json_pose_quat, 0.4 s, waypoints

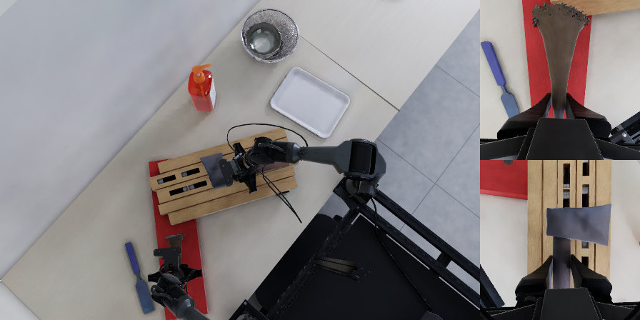R 331 -54 132, 15 31 -94, 85 -52 -4, 33. L 277 305 89, 10 -10 -99, -68 -73 1, 26. Camera 201 88 1340, 13 -15 -98, -76 -65 0
{"right": {"position": [0.331, -0.054, 0.132], "rotation": [0.100, -0.862, -0.477, -0.140], "gripper": 0.033}, "left": {"position": [0.277, 0.305, 0.089], "rotation": [0.028, 0.928, -0.366, 0.064], "gripper": 0.026}}

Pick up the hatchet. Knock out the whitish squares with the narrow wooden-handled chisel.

{"right": {"position": [0.330, -0.053, 0.109], "rotation": [0.099, -0.860, -0.480, -0.140], "gripper": 0.000}, "left": {"position": [0.278, 0.305, 0.066], "rotation": [0.026, 0.928, -0.366, 0.067], "gripper": 0.000}}
